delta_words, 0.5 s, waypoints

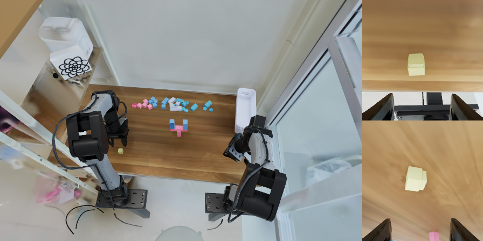R 203 871 346, -34 92 20, -56 -2 -83, 53. L -291 874 377, 3 92 -40, 100 -4 -2, 54. Camera 943, -1 87 50, 100 1 0

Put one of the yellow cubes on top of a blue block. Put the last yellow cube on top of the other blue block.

R right 7 up 2 near 1 cw 1 tipright 2 open 1 L left 6 up 4 away 7 tipaway 2 ccw 1 tipleft 2 open 1
